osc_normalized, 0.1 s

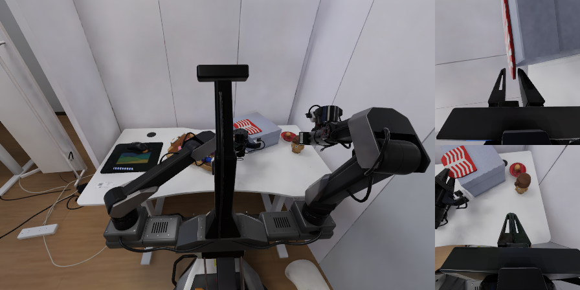R 248 -365 220, 76 -9 -65, -12 -99 -1, 0. L 475 -140 114, 97 -23 -9, -7 11 -99, 23. Camera -367 25 673, 79 -2 -61, -3 -100 0

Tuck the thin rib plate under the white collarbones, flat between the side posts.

[0.000, 0.000, 0.000, 0.000, 0.000, 0.000, 1.00, 0.002, -0.003, 0.011, -0.010, -0.011, -0.003, 1.00]
